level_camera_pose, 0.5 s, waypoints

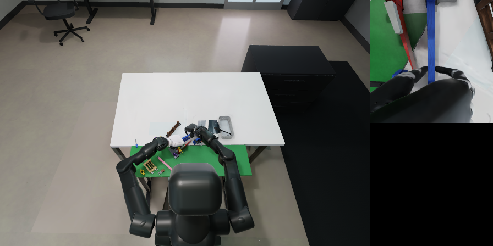R 29 1192 684, -14 99 -8, -51 0 86, 12, tips 3 95 165, 2 129 183, -10 96 122, -27 101 119, -48 106 117. L -34 1164 573, 4 100 0, 86 -4 51, 14, tips -4 107 162, -3 143 171, 7 110 114, 24 113 115, 42 111 114. Camera 1249, 1 83 56, 100 -1 0
R507798421486599492449500586012t500500500i500500500m500500500r500500500l500500500 L491791393504600500586496551014t500500500i500500500m500500500r500500500l500500500

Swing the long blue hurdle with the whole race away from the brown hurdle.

R511798417485599493460500591000 L491791392504600500590496543000
